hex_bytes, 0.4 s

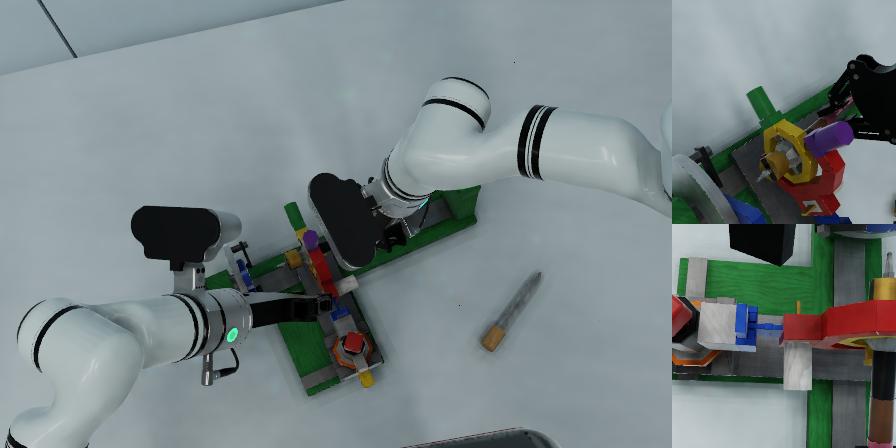R 42 982 273, -16 99 -1, -44 -6 90, 14. L -30 893 166, 51 82 25, 86 -48 -16, 29. Camera 1063, 0 96 27, 100 0 0

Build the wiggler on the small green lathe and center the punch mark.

800800800800800800FFF7B684A8197B06EF48E8AB
